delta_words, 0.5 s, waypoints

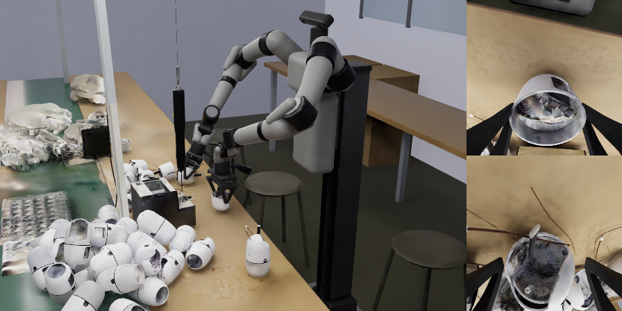R -179 818 2022, -37 91 -18, -2 -20 -98, 89. L -41 803 1780, -3 100 0, 50 2 -87, 69. Camera 857, 0 34 94, 100 0 0

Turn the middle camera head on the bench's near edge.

R right 0 open 1 L right 7 down 2 near 3 tipaway 1 ccw 59 tipright 1 close 11
